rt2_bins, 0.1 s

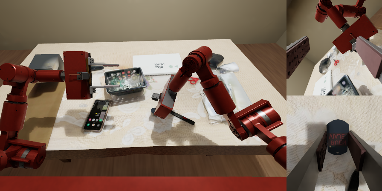R 465 -57 18, 10 26 -96, 94 -35 0, 28. L 476 102 226, 0 -100 0, -67 0 -74, 66. Base. Head 0 50. Camera 112 2 550, 65 0 -76, 0 -100 0

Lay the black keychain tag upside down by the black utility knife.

0 127 128 127 128 129 128 194 128 128 128 128 128 128 76 128 128 128 128 128
